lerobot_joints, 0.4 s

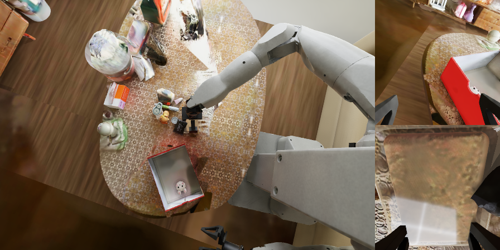R joints -41 -49 72 95 24 -30 71, 499 -218 15, 0 -1 -100, 97 25 0, 59. L joints -46 2 18 -136 29 25 5, 349 324 185, 94 -3 -35, 8 -95 29, 89. Camera 482 -10 980, 3 -16 -99, -98 -20 0
{"right_j1.pos": -41.1, "right_j2.pos": -49.4, "right_j3.pos": 71.7, "right_j4.pos": 95.4, "right_j5.pos": 23.9, "right_j6.pos": -29.9, "right_j7.pos": 70.5, "right_grip.pos": 66, "left_j1.pos": -45.8, "left_j2.pos": 2.4, "left_j3.pos": 18.3, "left_j4.pos": -135.5, "left_j5.pos": 29.4, "left_j6.pos": 24.8, "left_j7.pos": 5.3, "left_grip.pos": 99}

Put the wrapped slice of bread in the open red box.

{"right_j1.pos": -40.1, "right_j2.pos": -51.2, "right_j3.pos": 71.4, "right_j4.pos": 98.3, "right_j5.pos": 23.7, "right_j6.pos": -30.8, "right_j7.pos": 70.2, "right_grip.pos": 58, "left_j1.pos": -45.8, "left_j2.pos": 2.4, "left_j3.pos": 18.3, "left_j4.pos": -135.5, "left_j5.pos": 29.4, "left_j6.pos": 24.8, "left_j7.pos": 5.3, "left_grip.pos": 99}
